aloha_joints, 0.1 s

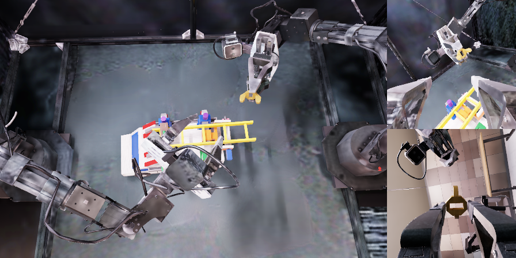R joints -48 14 20 85 109 -22, 82 -112 280, -87 48 12, -21 -15 -97, 25. L joints -27 8 10 84 76 -90, -8 -6 310, 77 -61 -16, -63 -72 -29, 60. Camera -188 29 822, 34 -2 -94, -3 -100 1
[-0.471, 0.141, 0.172, 1.459, 1.335, -1.562, 0.87, -0.836, 0.251, 0.356, 1.484, 1.895, -0.379, 0.36]

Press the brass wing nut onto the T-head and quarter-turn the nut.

[-0.445, 0.279, -0.027, 1.449, 1.445, -1.678, 0.88, -0.838, 0.240, 0.370, 1.494, 1.900, -0.383, 0.00]
